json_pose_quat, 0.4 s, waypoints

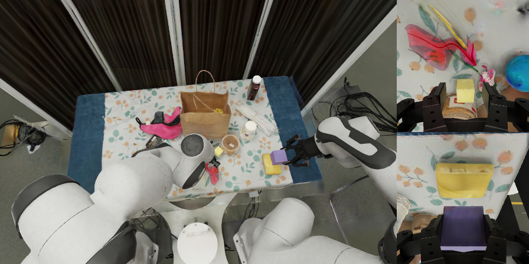R 294 -416 120, -1 61 -79, -100 0 1, 45. L 337 -98 105, 16 -20 -97, 79 61 0, 45. Camera 61 -36 1045, 39 -3 -92, -11 -99 -2
{"right": {"position": [0.294, -0.416, 0.120], "rotation": [0.225, -0.668, 0.670, 0.232], "gripper": 0.045}, "left": {"position": [0.337, -0.098, 0.105], "rotation": [0.118, 0.437, 0.890, -0.056], "gripper": 0.045}}

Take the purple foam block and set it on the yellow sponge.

{"right": {"position": [0.295, -0.414, 0.099], "rotation": [0.229, -0.668, 0.669, 0.232], "gripper": 0.030}, "left": {"position": [0.340, -0.103, 0.083], "rotation": [0.118, 0.436, 0.890, -0.057]}}
